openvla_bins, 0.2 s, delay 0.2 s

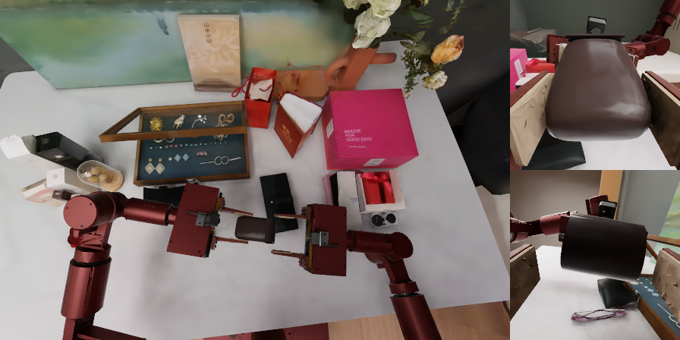R 52 136 478, -98 -13 -13, 10 -97 23, 68. L -22 123 478, 98 17 2, -15 92 -37, 49. Camera 683, 0 -33 -95

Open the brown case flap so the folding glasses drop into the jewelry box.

126 127 128 125 127 129 202 128 128 128 130 128 128 123
